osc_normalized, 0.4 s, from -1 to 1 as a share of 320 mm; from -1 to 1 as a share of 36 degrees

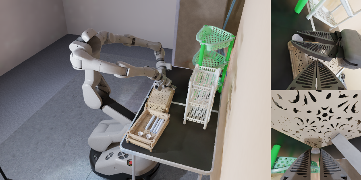R 587 339 60, 43 62 -65, -82 57 0, 29. L 504 298 64, 33 -72 -60, -23 -68 69, 0. Camera 886 -1462 1253, -28 77 -56, 94 34 0

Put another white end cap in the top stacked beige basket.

[-0.003, 0.000, 0.073, 0.000, 0.000, 0.000, 0.62, -0.001, 0.000, 0.002, 0.000, 0.000, 0.000, 1.00]
